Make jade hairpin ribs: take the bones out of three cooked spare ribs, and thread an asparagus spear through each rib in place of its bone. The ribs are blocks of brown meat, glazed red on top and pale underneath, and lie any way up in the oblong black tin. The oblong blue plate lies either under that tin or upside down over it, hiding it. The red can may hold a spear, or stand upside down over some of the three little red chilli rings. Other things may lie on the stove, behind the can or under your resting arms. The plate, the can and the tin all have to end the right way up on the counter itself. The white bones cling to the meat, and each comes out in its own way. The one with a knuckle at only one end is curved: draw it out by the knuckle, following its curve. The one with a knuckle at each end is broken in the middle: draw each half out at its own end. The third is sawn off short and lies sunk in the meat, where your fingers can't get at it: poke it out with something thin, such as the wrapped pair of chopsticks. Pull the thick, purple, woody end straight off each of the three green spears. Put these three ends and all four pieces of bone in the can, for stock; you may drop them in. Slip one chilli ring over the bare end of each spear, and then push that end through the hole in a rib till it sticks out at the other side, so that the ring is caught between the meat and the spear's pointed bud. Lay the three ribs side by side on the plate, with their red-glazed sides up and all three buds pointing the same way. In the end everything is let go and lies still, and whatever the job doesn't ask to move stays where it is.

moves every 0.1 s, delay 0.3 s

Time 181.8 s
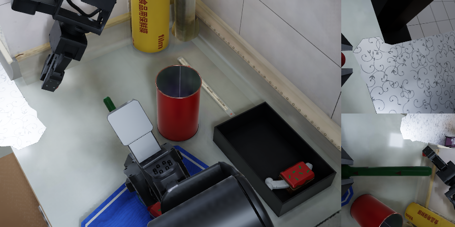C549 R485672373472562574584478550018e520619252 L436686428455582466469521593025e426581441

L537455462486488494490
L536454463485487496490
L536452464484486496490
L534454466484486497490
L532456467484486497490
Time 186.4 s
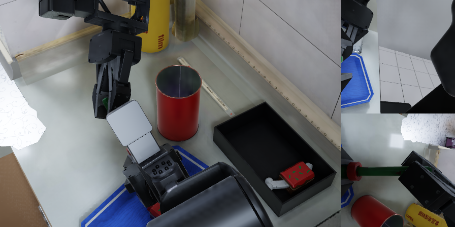C549 R484672373472562573584478550018e520619252 L473655380493555417442566548037e433570433

hold
L497494504
L493489507
L488480512
L483475516
L487479514e479492507
L491487509e484497506
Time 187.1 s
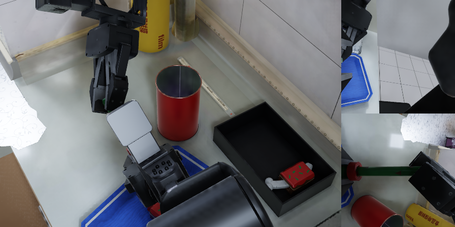C549 R484672373472562573584478550018e520619252 L471652382493555417442566548037e431568434

R502501501498502501490 L503486511503499499500
R503501501495505502490 L513484516508498498500
R506501503489510503490 L525476528515495496500
R509500505485514505490 L531468537519494496500
R510498507484516505490 L525473532516495496500
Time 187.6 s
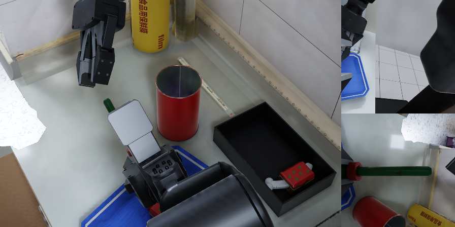C549 R484673373472564572585481549018e520619254 L468643389494558419442564550037e424563435

R511499507483517504490 L516483522511497497500e495488493
R507501508483516504490 L506493511505498499500e492500504
R505504509483515505490 L503496503
R499510509482515505490e498508545
R496515509480516504490e496506546
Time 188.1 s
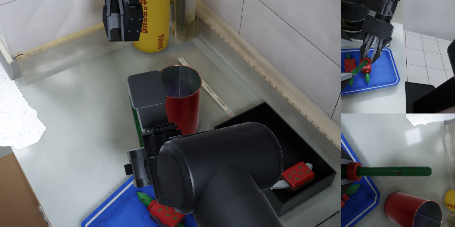C549 R488675373483581556596503526018e524620268 L479632401504576435441554560037e425551426

R487521509479515505490 Le494506508
R486525509479515504490 Le492507510
R482527508480516501490
R479529508481517500490
R472530509485518498490
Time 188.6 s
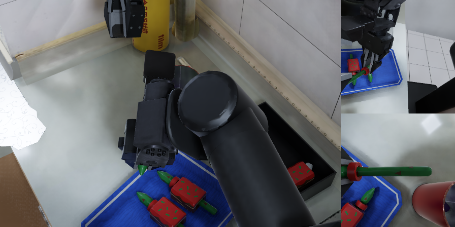C549 R484682377485594530598517494018e523622290 L479632402505576436441554560037e422552428

R470530510488521494490 Le494507508
R465530507490519494490 Le493509510
R466530506492517495490e479511528
R478528503495511496490e486502521
R490526501497505497490
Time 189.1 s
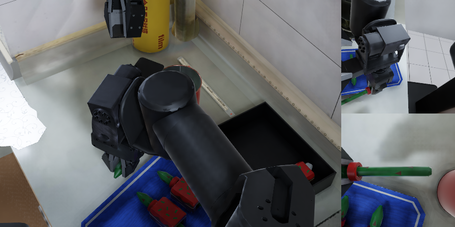C549 R473695383495600507590507457018e516627308 L479632402505576435441554560037e420554431

R499520501499502498490 Le495507507
R498515499 Le493509509
R499508499499500500514e500495504
R499503499499500501513e501493504
R502500501500500499511
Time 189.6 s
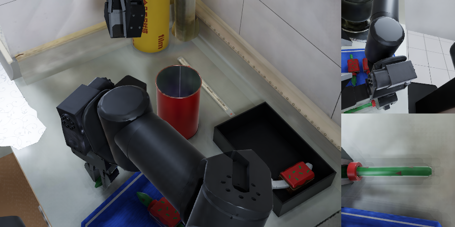C549 R465707385500600500583500444018e510631315 L479632402504576436441554560037e419555433

R502500501
hold
hold
hold
hold
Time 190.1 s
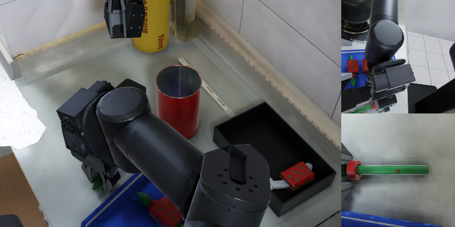C549 R465709384500600500583500444029e510630316 L479632402505576435441555560037e417557434

hold
hold
hold
hold
hold
R500492500 L505500501499498503500
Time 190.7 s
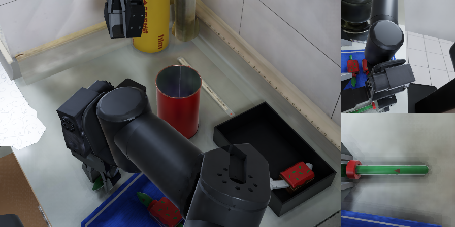C549 R465709384500600500583500444029e510630316 L479632402505576435441555560037e418557434

R500485500 L509500501498495505500
R511475502502502500500 L518503504498489510500
R524469502502503499500e518474492 L525503506496485514500e525504491
R546470503503506498524e523468486 L527506507496483517500e523508493
R562474505505508496524 L527506506494481518500
R570481503505510496516 L525505503495481518500
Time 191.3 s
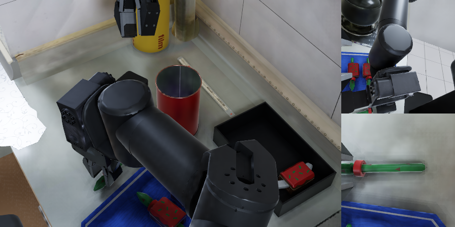C549 R467702384500600500582500443029e512627315 L486630401505573432430551550037e424556430

R568483503505509496500 L522506501495481518500e502503501
R570487503504509496500 L518504497494481518500e493502506
R570490504504509496500 L518499492493481516500
R571495504504510496500 L515499489494482516500
R571498503505510496500 L512499488494482517500e493495501
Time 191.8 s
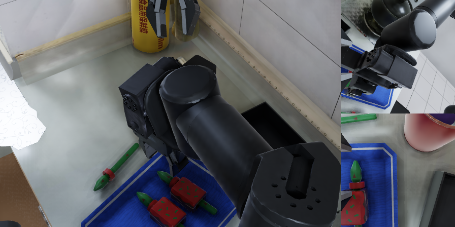C549 R498692384507600506573499432052e522615305 L500632403507569428405527516037e431558427

R571503502505510496500 L507500486494482517500e487495504
R570506501504510496500 L506496484493482515500
R563508501503509497500 L502497481494482515500
R557510501503508497500 L499499480494481516500e488489498
R539507501502505498500e496507507 L496500481495483515500e487493502
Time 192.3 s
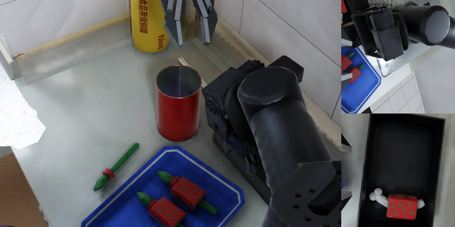C549 R534691385516598512561499421052e524611299 L506633397513564424402495480037e428556428

R525505500501503498500e497507505 L497497482495486513500
R507504502 L498498487497491509500
R500502501 L499499493498494505500
R498501501 L500500497499497502500e496502504
R498501500 Le497503504
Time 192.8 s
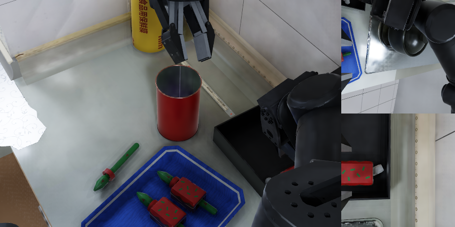C549 R556694384523596513553499415052e523612302 L505633389519561423417468454037e424551426

R498501500
R498501500
hold
hold
hold
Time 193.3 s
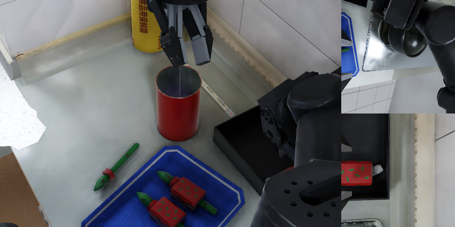C549 R555694384523596513553499415052e523613303 L505633387520560423420464451037e423551427

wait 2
R502510500500501501500
R504519500
R506529500
R506534501
R504526500
R502515499
R502505500500500500460
R501502500500500500460
